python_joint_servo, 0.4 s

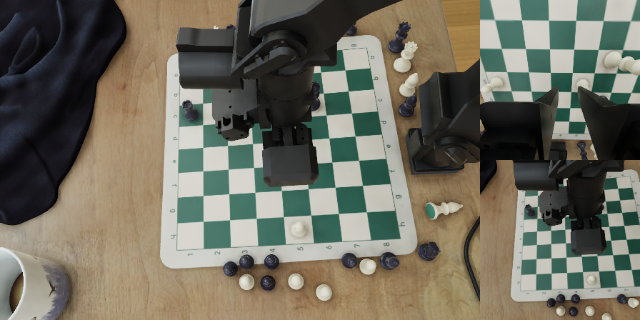R joints -6 79 46 -56 0 -7, 206 -20 56, 0 0 -100, 2 -100 0, 25. Camera 221 204 563, 9 -35 -93, -99 1 -10
arm.servo_j([-0.097, 1.383, 0.796, -0.984, 0.000, -0.115])
arm.gripper.move(0.025)

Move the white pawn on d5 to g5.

arm.servo_j([-0.245, 1.363, 0.776, -0.981, 0.010, -0.267])
